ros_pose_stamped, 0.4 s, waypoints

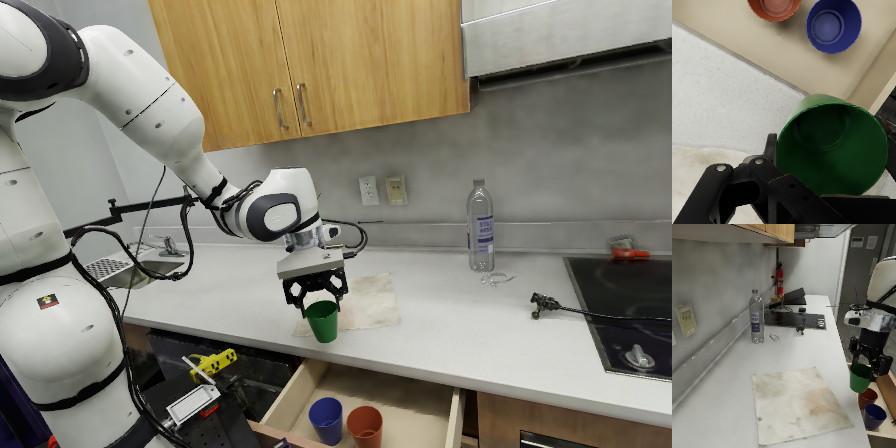R 425 43 113, 0 -2 -100, -85 53 -1, 78. Camera 125 -570 542, 50 81 -31, 81 -57 -17
pose: {position: {x: 0.4248, y: 0.0434, z: 0.1126}, orientation: {x: 0.486, y: -0.874, z: 0.008, w: 0.006}}
gripper: {position: 0.0779}

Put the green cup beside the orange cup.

pose: {position: {x: 0.4391, y: -0.1258, z: 0.0931}, orientation: {x: 0.487, y: -0.873, z: -0.001, w: 0.001}}
gripper: {position: 0.0379}
